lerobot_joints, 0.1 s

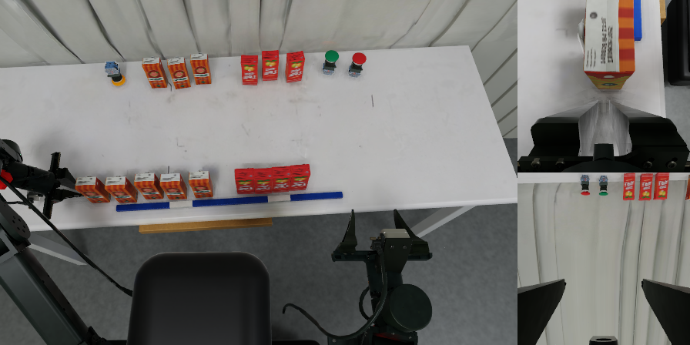R joints -12 12 3 4 -12 -1, 253 -269 261, 100 -1 -8, 1 100 0, 79. L joints 34 150 117 -72 25 -56, 400 416 29, 4 -50 -87, -100 -4 -2, 13. Camera 61 -48 927, 39 -1 -92, -2 -100 0
{"right_j1.pos": -12.2, "right_j2.pos": 11.9, "right_j3.pos": 3.0, "right_j4.pos": 4.4, "right_j5.pos": -12.3, "right_j6.pos": -0.8, "right_grip.pos": 94, "left_j1.pos": 33.7, "left_j2.pos": 150.3, "left_j3.pos": 116.8, "left_j4.pos": -71.7, "left_j5.pos": 25.1, "left_j6.pos": -55.9, "left_grip.pos": 15}

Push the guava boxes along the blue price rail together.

{"right_j1.pos": -12.2, "right_j2.pos": 11.9, "right_j3.pos": 3.0, "right_j4.pos": 4.4, "right_j5.pos": -12.3, "right_j6.pos": -0.8, "right_grip.pos": 95, "left_j1.pos": 33.7, "left_j2.pos": 150.6, "left_j3.pos": 116.9, "left_j4.pos": -72.5, "left_j5.pos": 24.9, "left_j6.pos": -55.9, "left_grip.pos": 14}
